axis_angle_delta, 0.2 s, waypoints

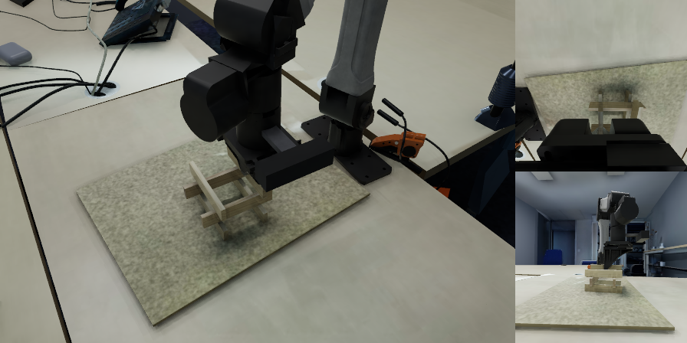R 228 36 84, -1 0 -100, 100 0 -1, 6. Camera 428 440 496, -35 -64 -68, -87 49 -1

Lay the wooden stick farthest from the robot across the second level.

position: -0.1 0.0 -0.3; rotation: -0.06 0.61 -0.79 0.3; gripper: 0.0
